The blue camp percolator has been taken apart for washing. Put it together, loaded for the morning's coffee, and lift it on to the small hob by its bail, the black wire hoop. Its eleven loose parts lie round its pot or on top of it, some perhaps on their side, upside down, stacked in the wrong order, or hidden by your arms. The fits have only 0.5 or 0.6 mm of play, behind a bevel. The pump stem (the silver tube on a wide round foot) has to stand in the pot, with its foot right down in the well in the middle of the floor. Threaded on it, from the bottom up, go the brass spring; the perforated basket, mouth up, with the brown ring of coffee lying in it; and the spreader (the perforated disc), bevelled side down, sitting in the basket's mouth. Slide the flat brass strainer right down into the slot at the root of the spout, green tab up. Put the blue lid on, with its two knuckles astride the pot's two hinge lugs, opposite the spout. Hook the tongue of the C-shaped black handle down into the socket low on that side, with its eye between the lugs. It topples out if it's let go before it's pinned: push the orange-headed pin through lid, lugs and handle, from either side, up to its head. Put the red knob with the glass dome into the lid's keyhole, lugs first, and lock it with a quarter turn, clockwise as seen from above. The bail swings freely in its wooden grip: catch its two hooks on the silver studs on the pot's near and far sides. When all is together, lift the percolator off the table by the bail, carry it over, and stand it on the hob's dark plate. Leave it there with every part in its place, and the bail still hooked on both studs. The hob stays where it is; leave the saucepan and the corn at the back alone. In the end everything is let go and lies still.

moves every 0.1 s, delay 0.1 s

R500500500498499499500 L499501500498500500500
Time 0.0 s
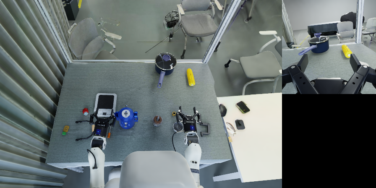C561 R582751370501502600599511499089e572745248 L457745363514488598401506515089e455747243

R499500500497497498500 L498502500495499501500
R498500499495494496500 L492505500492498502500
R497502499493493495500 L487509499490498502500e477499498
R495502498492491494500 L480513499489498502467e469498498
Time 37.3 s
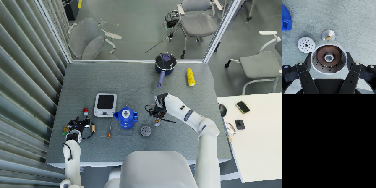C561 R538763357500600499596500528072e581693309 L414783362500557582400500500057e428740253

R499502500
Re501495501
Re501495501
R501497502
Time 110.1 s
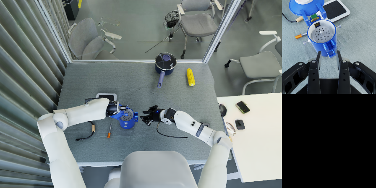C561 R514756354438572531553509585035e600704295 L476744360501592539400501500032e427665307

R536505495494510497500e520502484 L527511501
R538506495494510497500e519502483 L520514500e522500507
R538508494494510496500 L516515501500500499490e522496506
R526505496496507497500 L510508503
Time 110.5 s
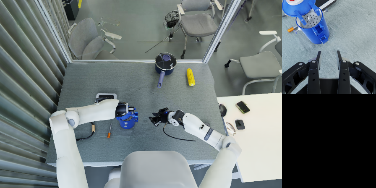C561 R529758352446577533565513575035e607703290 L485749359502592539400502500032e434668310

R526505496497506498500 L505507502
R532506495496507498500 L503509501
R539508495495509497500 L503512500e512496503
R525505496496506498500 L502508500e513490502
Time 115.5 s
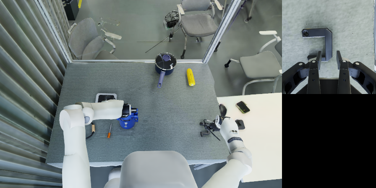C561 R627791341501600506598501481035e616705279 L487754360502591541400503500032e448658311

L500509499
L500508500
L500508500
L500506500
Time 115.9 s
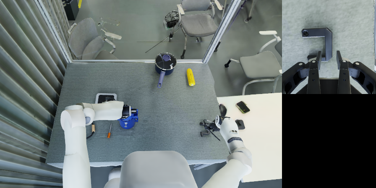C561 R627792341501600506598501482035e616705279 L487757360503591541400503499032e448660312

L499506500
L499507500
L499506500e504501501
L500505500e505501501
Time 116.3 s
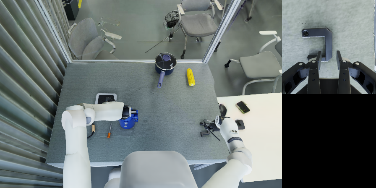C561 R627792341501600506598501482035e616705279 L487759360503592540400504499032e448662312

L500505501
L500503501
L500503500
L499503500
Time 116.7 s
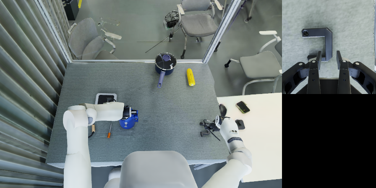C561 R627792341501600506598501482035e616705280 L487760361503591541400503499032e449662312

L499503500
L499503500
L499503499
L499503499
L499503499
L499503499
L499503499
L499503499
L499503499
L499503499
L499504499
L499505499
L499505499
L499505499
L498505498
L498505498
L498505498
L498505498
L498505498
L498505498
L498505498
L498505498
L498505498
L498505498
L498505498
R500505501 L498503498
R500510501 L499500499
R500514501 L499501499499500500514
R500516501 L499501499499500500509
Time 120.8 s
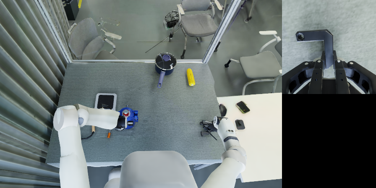C561 R626795342501600508598501482019e614707279 L481762341503594533400502503035e441658310

R493486501513500498490 L477517487495501501500
R486485501515499498490 L477519487495501501500
R477484502516499499490 L475522488495502501500
R472485502515499499490 L473525488495502501500
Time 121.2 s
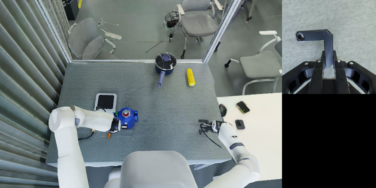C561 R620789344503595530598502483019e622704270 L472768336503596527400502507035e437660310

R477490501511499499490 L478520491496500500500
R477491502510500499490 L480521492496500500500
R473489504511500499490 L478524493495502501500
R467489505511499499490 L475528492494502502500
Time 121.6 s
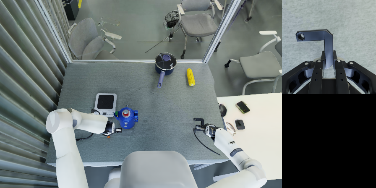C561 R608784346504589545599503484019e624705265 L463777333503598521400502509035e433665309

R467490505511499499490e495514493 L482524495495501501500
R464491506511499499490e492517494 L488521496496501501500
R463492504510500500490 L491519498497501501500
R476495502506499500490 L495513498
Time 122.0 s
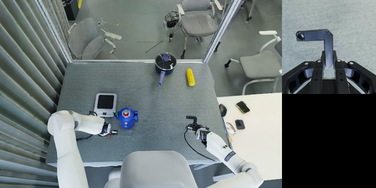C561 R595780348506581559599504485019e622709263 L458785333503599516401501511035e433670309

R477495504506499500490 L497511498498500500500e497511499
R472493506509500499490 L498511499e497512499
R462493505510499500490 L497513499498500500500
R477496502505499500490 L499508498
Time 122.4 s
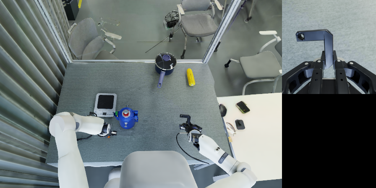C561 R584777350506573568599504486019e618714264 L457789333503599514401501511035e433674309

R477496503505499500490 L500506498
R472493506508500499490e482521499 L500506499
R461493506510499500490e476527499 L500507500
R476499501505500501490 L500505499
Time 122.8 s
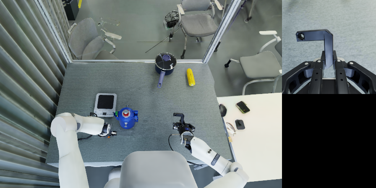C561 R573775352507565576599504488019e612721264 L457791333503599513401501511035e433676309

R476498503505500500490 L500503498
R471494506508500499490 L500502498
R461493507510499500490e471524499
R478495505506499500490e479519494
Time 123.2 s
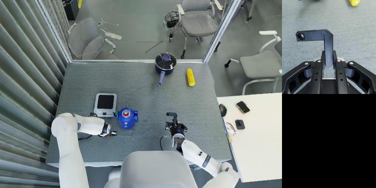C561 R561772354507556583599504489019e604727265 L457791333503599513401501511035e433677310

R477501501504500501490
R473497504508501499490
R462496505510499499490
R477498503506499500490e475516492
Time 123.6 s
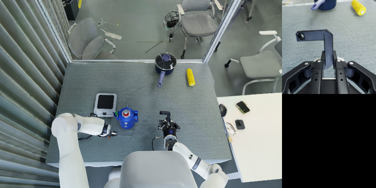C561 R550770356507547588599505490019e594735263 L457792332503599513401501511035e433677310

R477499503506500500490e471517489
R472499504509501499490
R461498504511499500490
R477499502506499500490
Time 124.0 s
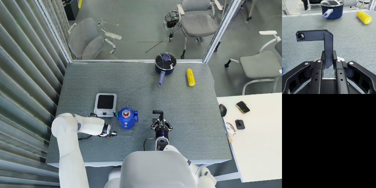C561 R539769357507534594600505491019e582740260 L457792332503599513401501511035e433677310

R478500502507499499490e468511486
R475499505511500498490e459512484
R472505501508501501490
R483502502505500500490
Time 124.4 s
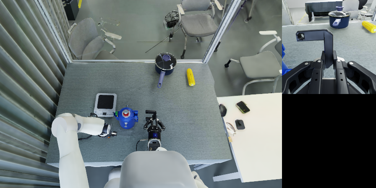C561 R529768358506522597600504493019e570744257 L457792332503599513401501511035e433677310

R487501502506500500490
R488500503508500499490e477502494
R487502502507500500490e477502494
R491503501505500500490
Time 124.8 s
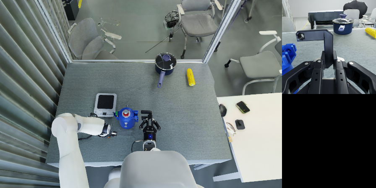C561 R524768359505512599600504494019e562745256 L457792332503599513401501511035e433677310

R493503501504500500490
R497501501
R496501502504500500490
R496501503507500499490
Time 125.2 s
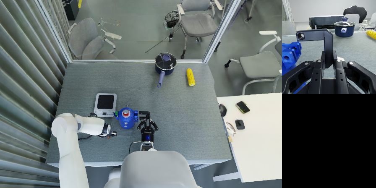C561 R521768359505506600600504495019e557745256 L457792332503599513401501511035e433677310

R494503503508500499490
R496502502507500499490
R499502502505500500490
R501501502
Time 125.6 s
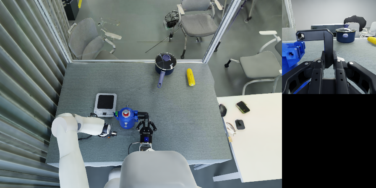C561 R519769359504495600600503496019e553744257 L457792332503599513401501511035e433677310

R501500502
hold
R501499502
hold
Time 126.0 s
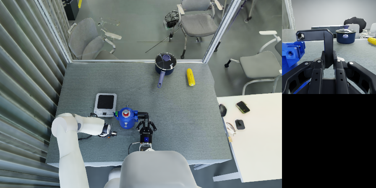C561 R519769360505495600600503496019e552744257 L457792332503599513401501511035e433677310

hold
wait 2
R494501500
R489501501
R487501502
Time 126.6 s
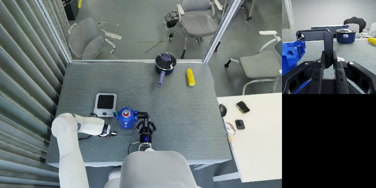C561 R517770360505495600600504496019e550743258 L457792332503599513401501511035e433677310

R488503502501500500490
R493506501
R497507500e498497510
R500508500e501497510
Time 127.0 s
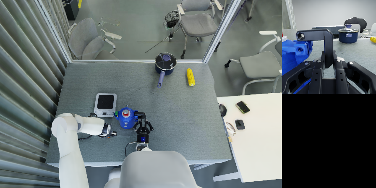C561 R515772360505495600600505495019e547742261 L457792332503599513401501511035e433677310

R499506501
R500507500
R500506500
R500506500
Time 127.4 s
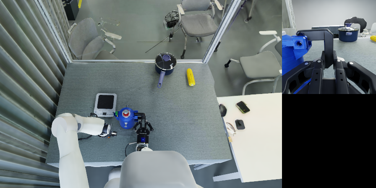C561 R515775360505494600600504496019e546741263 L457792332503599513401501511035e433677310

R500507500
R499504500
hold
hold
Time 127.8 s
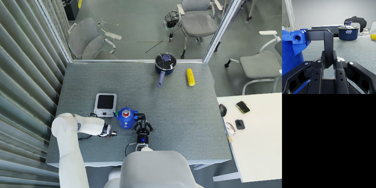C561 R514776360505495600600504496018e545740265 L457792332503599513401501511035e433677310

hold
hold
L500498500502500500500
L500496499505500500500
L499492495507500499500
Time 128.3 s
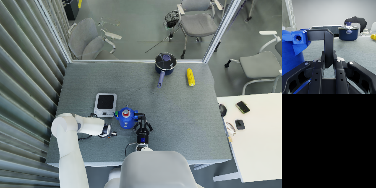C561 R514776360505494600600504496018e545740265 L457791332502599517401500512035e432677309

L499488493509500498500
L499498497506500499500
L500509501503500500500
L501513503
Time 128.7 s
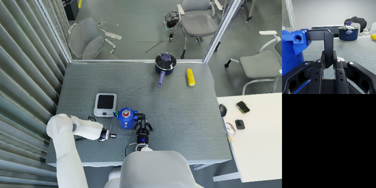C561 R514776360505494600600504496018e545740265 L456791332503597526401500512035e430677308

L501513502
L501514503
L501515502
L502512501
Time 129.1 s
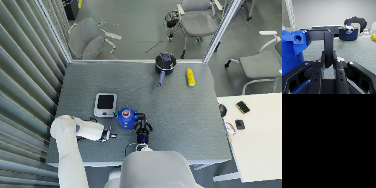C561 R514776360505494600600504496018e545740265 L456796333503596526401500512035e431681308

L502509501
L501504500499500499465
L501501499499500499465
L500500500500500500478
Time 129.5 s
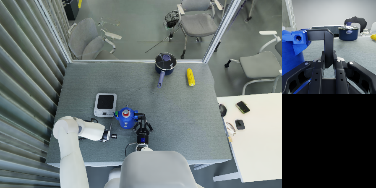C561 R514776360505494600600504496018e545740265 L457798333504597526401501512016e432684308

L499500501500500500484
L499500500500500500484
L500500500500500500484
L500493500
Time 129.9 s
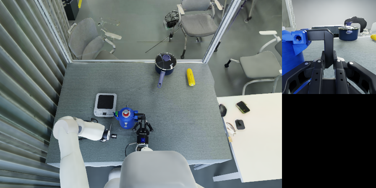C561 R514776360505494600600504496018e545740265 L457798333504597526401501512016e432683308

L500486500
L501477493500499497490
L503473484500499493490
L510466477499499489490
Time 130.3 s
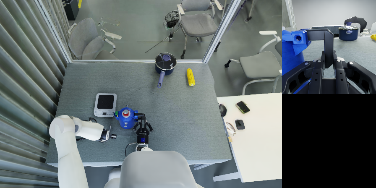C561 R514776360505494600600504496018e545740265 L457791329508597525401505511016e427677307

L517460475499499487490
L527457477500499486490e471477485
L533457479500499485490e475482485
L540461483499499484490
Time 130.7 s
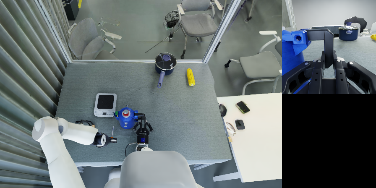C561 R514776360505494600600504496018e545740265 L468775319526594524404525510016e418669303

L544463487499499484490
L541472494500499486490
L537480499500500487490
L535484500499500488490
